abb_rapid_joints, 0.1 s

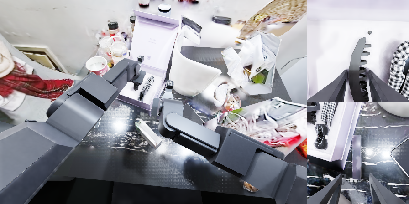R joints -22 9 64 -96 -30 -72 61, 489 -15 86, 45 9 -89, -11 -98 -16, 45. L joints 44 -3 -38 33 28 -2 -55, 696 108 16, 27 -9 -96, -36 -93 -1, 36. Torso joints 27. Base. Camera 219 25 614, 50 0 -87, -1 -100 0
T_ROB_R: MoveAbsJ [-22.1,9.2,63.8,-96.1,-30.0,-71.6,60.7], vmax, fine, tool0;
T_ROB_R: g_MoveTo 45.2;
T_ROB_L: MoveAbsJ [44.1,-3.1,-38.4,33.1,27.7,-2.4,-55.2], vmax, fine, tool0;
T_ROB_L: g_MoveTo 36.5;
Set_torso [26.7];
Set_base [0.0,0.0,0.0];

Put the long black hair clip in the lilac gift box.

T_ROB_R: MoveAbsJ [-20.9,8.5,61.5,-92.6,-32.7,-67.1,56.2], vmax, fine, tool0;
T_ROB_R: g_MoveTo 46.3;
T_ROB_L: g_MoveTo 37.4;
